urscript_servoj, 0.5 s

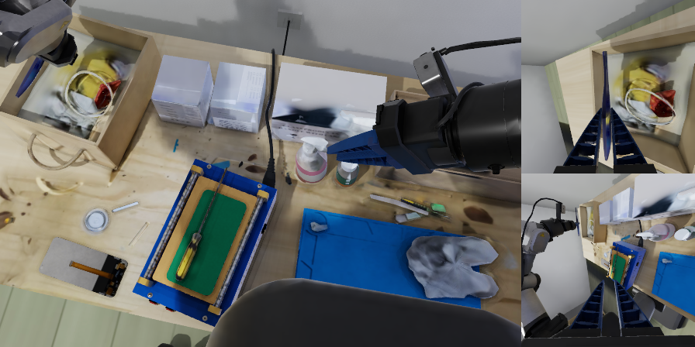R joints -86 -82 75 -110 42 -47 121, 347 -45 322, 0 77 -64, 1 -64 -77, 18. L joints -93 67 -111 -65 -92 -54 -106, 513 486 169, 27 40 -88, -13 -89 -45, 15. Camera 131 23 848, 31 5 -95, 17 -99 0
servoj([-1.5002, -1.4230, 1.3105, -1.9202, 0.7276, -0.8200, 2.1072]) # right
rq_move(209) # right
servoj([-1.6315, 1.1639, -1.9454, -1.1372, -1.6122, -0.9361, -1.8439]) # left
rq_move(218) # left

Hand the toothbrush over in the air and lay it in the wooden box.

rq_move(211) # right
servoj([-1.4759, 1.1233, -1.7905, -1.0265, -1.6700, -0.9328, -1.7967]) # left
rq_move(255) # left
